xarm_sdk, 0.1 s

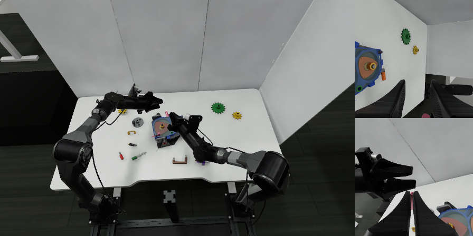R 324 -18 278, 84 54 -4, 41 -70 -59, 2. L 402 50 266, 31 -82 -48, 4 -50 87, 30. Camera -154 -43 970, 56 1 -83, -2 -100 -2
right.set_servo_cartesian([324.3, -18.0, 278.5, -94.2, -53.9, -54.1])
right.set_gripper_position(19)
left.set_servo_cartesian([402.5, 50.0, 266.3, 119.2, -6.7, 16.8])
left.set_gripper_position(254)

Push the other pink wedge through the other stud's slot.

right.set_servo_cartesian([344.9, -4.9, 285.7, -91.3, -74.6, -53.4])
right.set_gripper_position(0)
left.set_servo_cartesian([422.2, 57.8, 262.9, 116.9, 7.9, 26.6])
left.set_gripper_position(243)
